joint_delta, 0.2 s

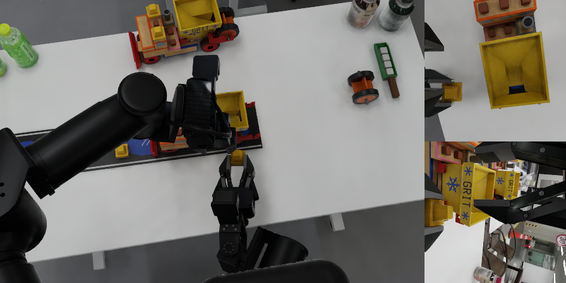R joints 4 -15 53 -107 -14 17 -68, 395 -47 139, 94 -24 -25, -19 -96 19, 31. L joints -78 25 -91 -83 162 41 71, 419 -3 201, -4 -15 -99, -19 -97 16, 46. Camera 140 51 1113, 30 -5 -95, -16 -99 0

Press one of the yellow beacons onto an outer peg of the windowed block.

R484513529522512478483469 L500500500500500500500501
